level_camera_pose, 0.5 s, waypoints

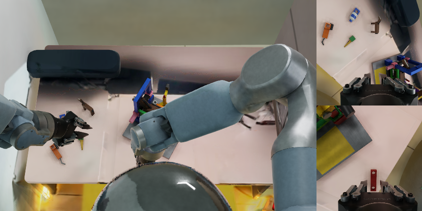R -50 1200 349, -16 98 -8, 43 0 -90, 30. L -196 1041 423, 41 86 30, 52 -48 71, 21. Camera 1215, 0 90 43, 100 0 0
R487800337484598492543500410030 L451760356541586530552452571021

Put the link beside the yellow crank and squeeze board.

R488800337484598492543500410000 L451760356541586530552451571022
